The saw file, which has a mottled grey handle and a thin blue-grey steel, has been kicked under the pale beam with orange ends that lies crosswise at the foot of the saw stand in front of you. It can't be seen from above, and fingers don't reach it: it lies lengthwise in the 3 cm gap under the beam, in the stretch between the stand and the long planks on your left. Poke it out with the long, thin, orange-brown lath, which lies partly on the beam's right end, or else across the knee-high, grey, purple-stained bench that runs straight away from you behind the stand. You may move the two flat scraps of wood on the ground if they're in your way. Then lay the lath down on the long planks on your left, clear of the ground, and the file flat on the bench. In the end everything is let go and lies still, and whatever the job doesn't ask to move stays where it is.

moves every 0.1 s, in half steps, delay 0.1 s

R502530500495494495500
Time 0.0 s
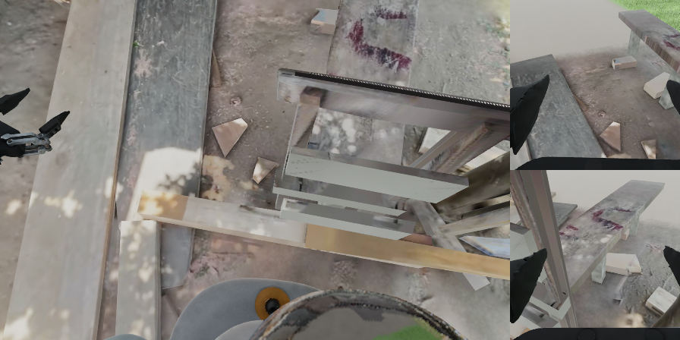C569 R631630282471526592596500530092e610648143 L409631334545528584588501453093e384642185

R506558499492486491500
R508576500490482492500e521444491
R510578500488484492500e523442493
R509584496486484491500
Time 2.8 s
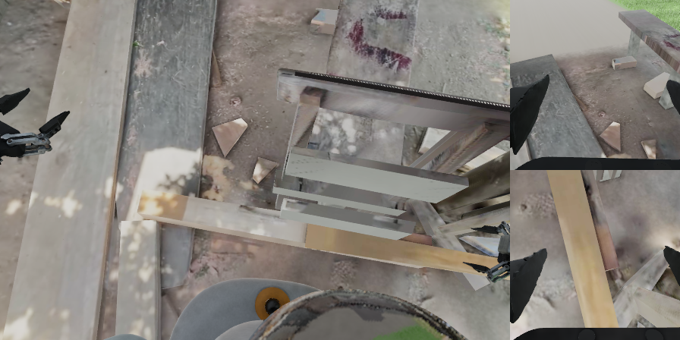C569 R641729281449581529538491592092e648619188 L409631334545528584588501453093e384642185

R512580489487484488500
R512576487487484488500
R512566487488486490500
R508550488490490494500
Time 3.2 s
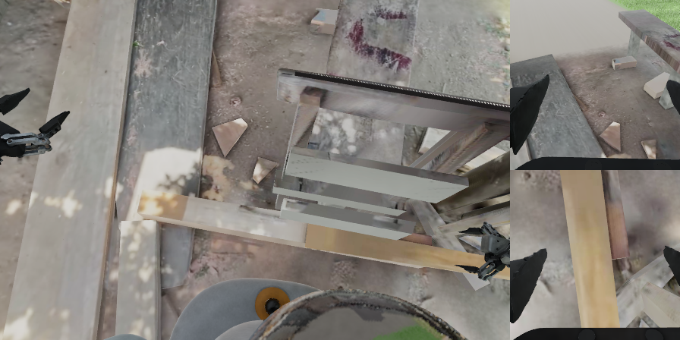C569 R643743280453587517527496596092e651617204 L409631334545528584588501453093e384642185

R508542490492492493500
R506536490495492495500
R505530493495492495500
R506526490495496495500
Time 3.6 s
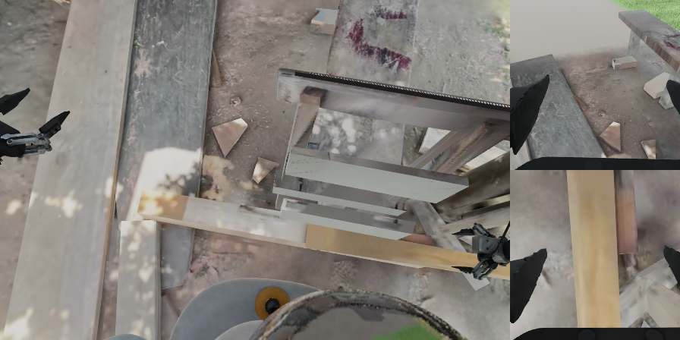C569 R644750280455589511521498598092e651616214 L409631334545528584588501453093e384642185

R505522493495496497500
R504518491
R505516495498498498500
R505514493
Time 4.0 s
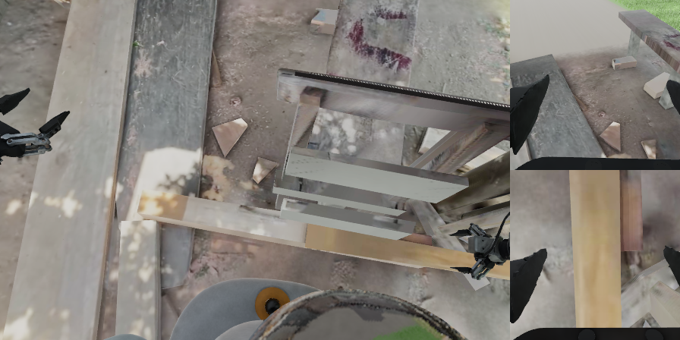C569 R644754280457590509519500598092e651617219 L409631334545528584588501453093e384642185

R503514493497498497500
R503514493
R501512494498498498500
R501508494
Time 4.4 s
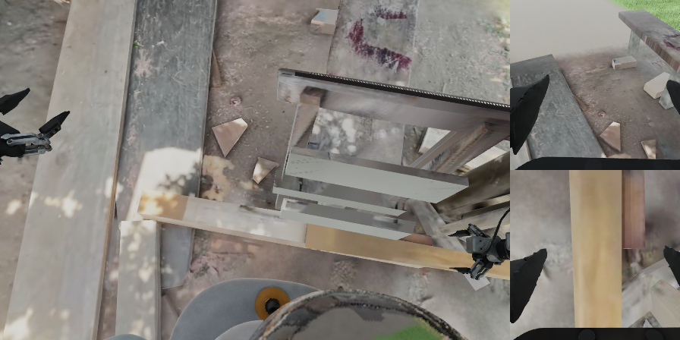C569 R645756279458590507518500598092e651617220 L409631334545528584588501453093e384642185

R501504496
R501502496
R501504496
R501504496
R501502496
R501502496
R501502496
R501502496
R501502496
R501502496
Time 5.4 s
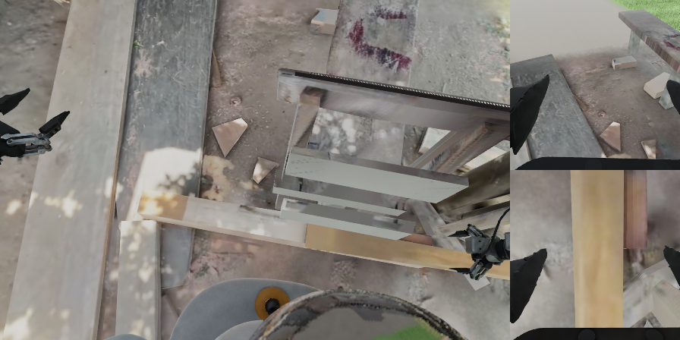C569 R645756279458591507517501598092e651617221 L409631334545528584588501453093e384642185

hold
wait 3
R492528500
R484556501
R485544495
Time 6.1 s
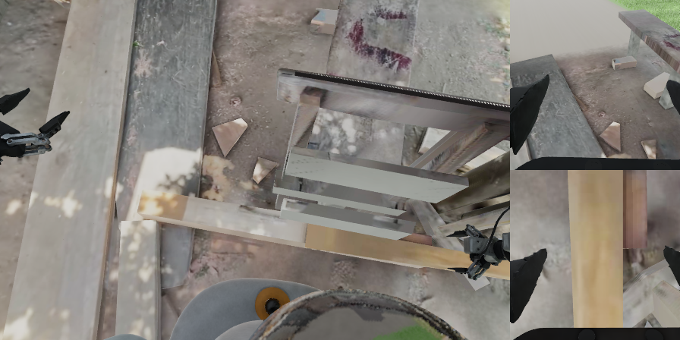C569 R644760280458590508518500598092e651618224 L409631334545528584588501453093e384642185

R490538494
R492540500
R487542497e488516550
R493528497e489508541
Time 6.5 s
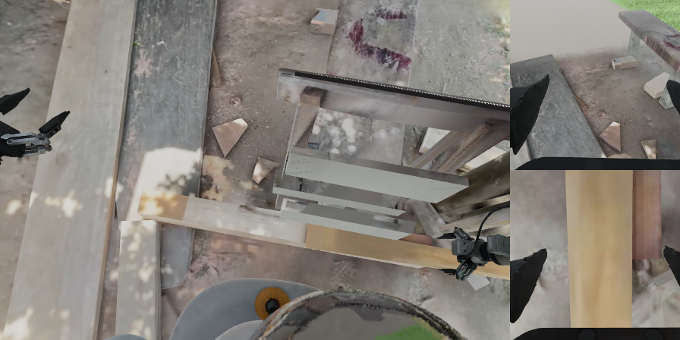C569 R641768279458590507518500598092e649622231 L409631334545528584588501453093e384642185

R497522497
R497520503
R494520499
R496516499
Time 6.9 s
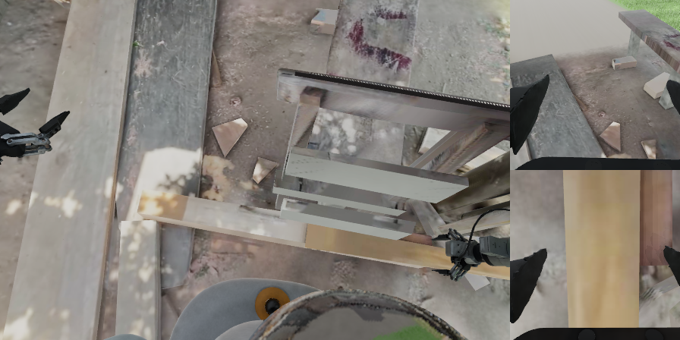C569 R640773279458591507517501598092e647624237 L409631334545528584588501453093e384642185

R496512501
R495510503e491504524
R495510505e489502527
R498510502
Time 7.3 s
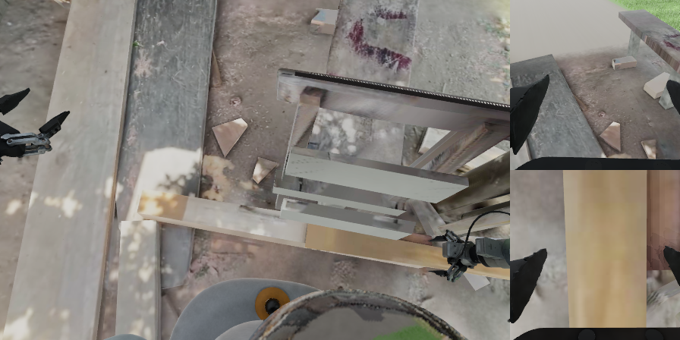C569 R639776279458590507518501598092e646625240 L409631334545528584588501453093e384642185

R498510502
R498506498500498500460
R498502498500498500460
R500500502500500500460
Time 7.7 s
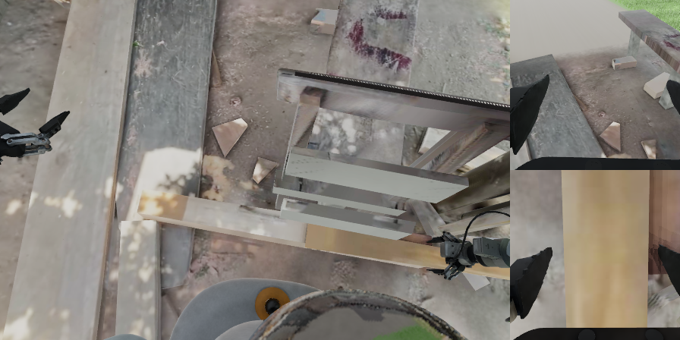C569 R639777279458590506517501599076e645626242 L409631334545528584588501453093e384642185

R500500502500500500460
R500500500500500500460
R498500500500500500460
hold
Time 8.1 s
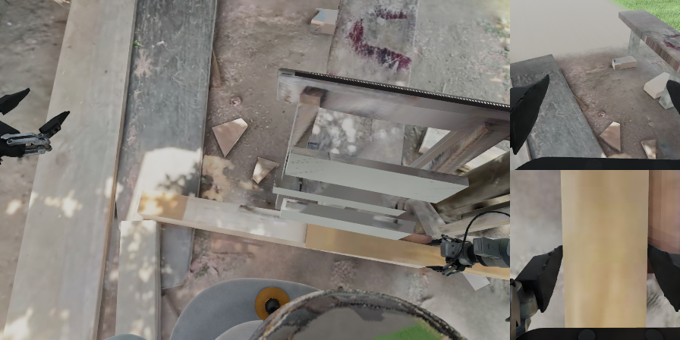C569 R639777279458591507517501599068e646625241 L409631334545528584588501453093e384642185

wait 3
R472462486
R443424471
R420434472
R410464481501500506490
R416484479
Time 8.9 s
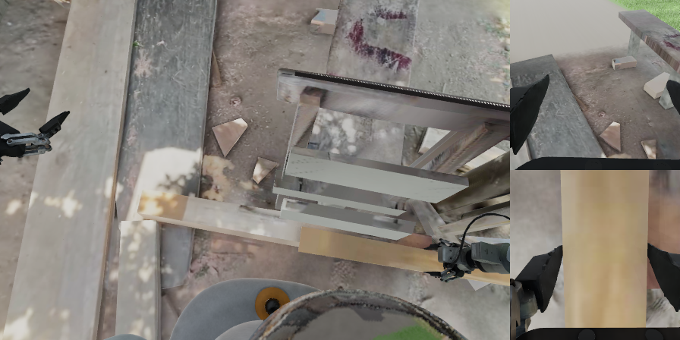C569 R630767274459591506517501599068e649617230 L409631334545528584588501453093e384642185

R422490478
R422492478
R420494480
R421494486
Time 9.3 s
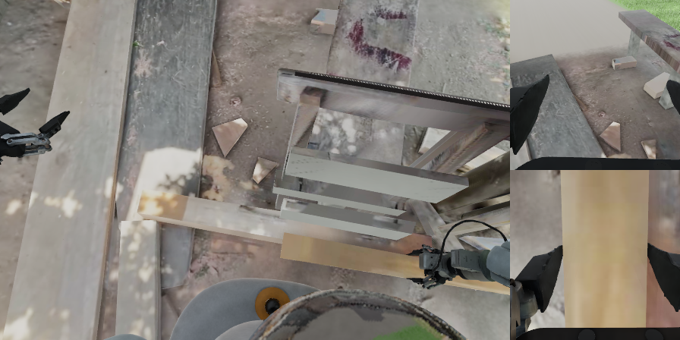C569 R616766269459591506517501599068e650615225 L409631334545528584588501453093e384642185

R420494489
R423494492
R421494495e498508509
R418496497500496502490
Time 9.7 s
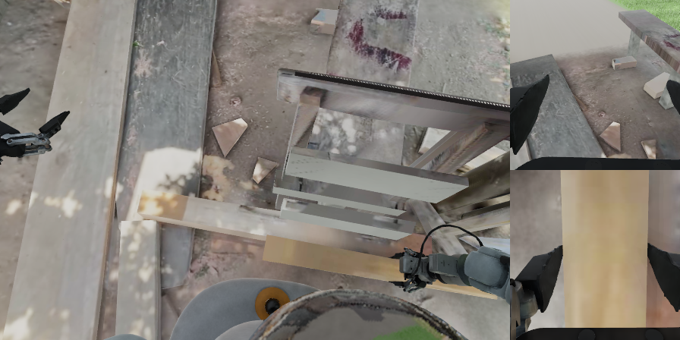C569 R602766267459591506517502598068e650615226 L409631334545528584588501453093e384642185

R416494508
R415492514
R417492514
R417494516501496504490
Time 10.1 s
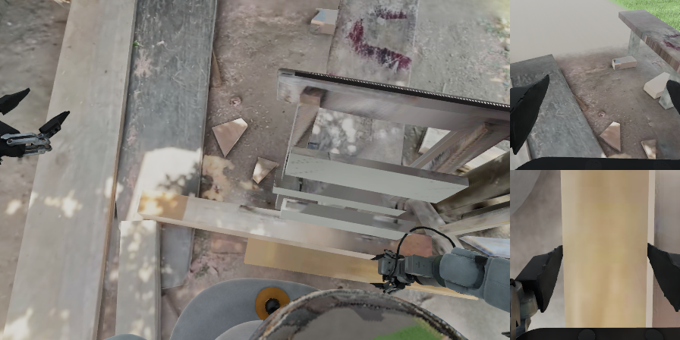C569 R587766266459591505516502599068e649617231 L409631334545528584588501453093e384642185

R418494518503496503490
R418496520
R416494516500496502490
R416494516
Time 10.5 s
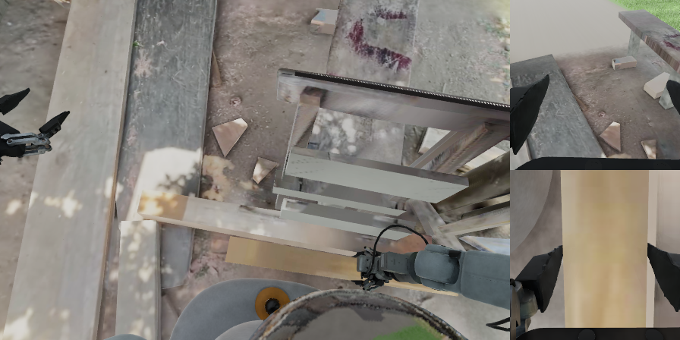C569 R573766268459591505515502599068e646620241 L409631334545528584588501453093e384642185

R416494520
R416494518503496503490
R416494516503496503490
R416494518e460514568
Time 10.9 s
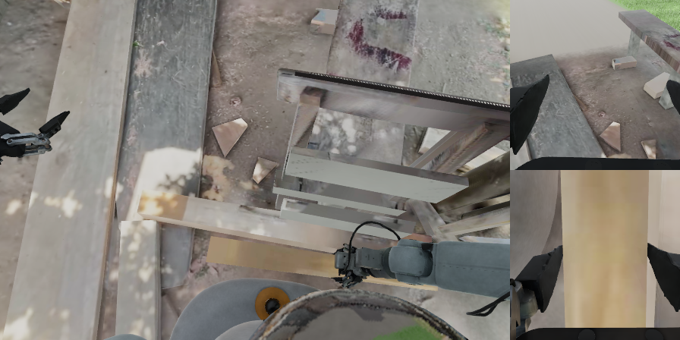C569 R558766271459591504513502599068e641624252 L409631334545528584588501453093e384642185

R416494518500496502490e452514572
R419496515500494502490
R427496514
R446494514
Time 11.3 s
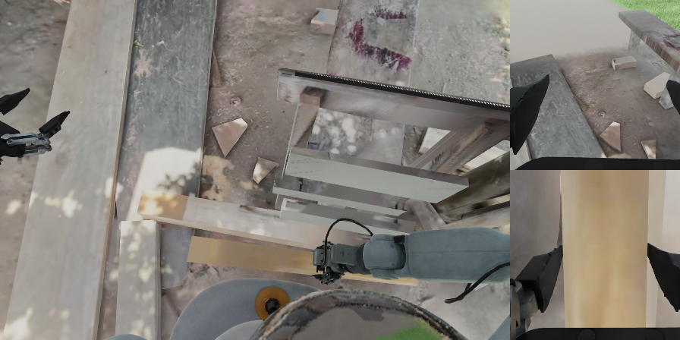C569 R544766272459591503511502599068e633627264 L409631334545528584588501453093e384642185

R456494514e464498543
R456496514502498502490e459496548
R461498510
R473500506
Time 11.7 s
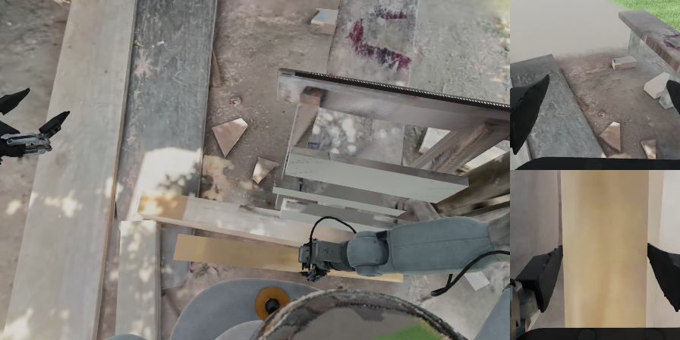C569 R535766274458591503510501599068e626628271 L409631334545528584588501453093e384642185

R477498507
R474494512e471492529
R476496513e468488532
R484498510
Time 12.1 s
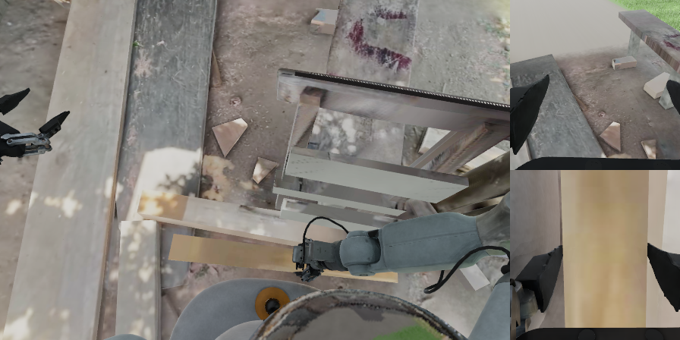C569 R531766275458591503510502599068e623629275 L409631334545528584588501453093e384642185

R491500506
R489498504
R487498507e478492519
R483498508e474488522
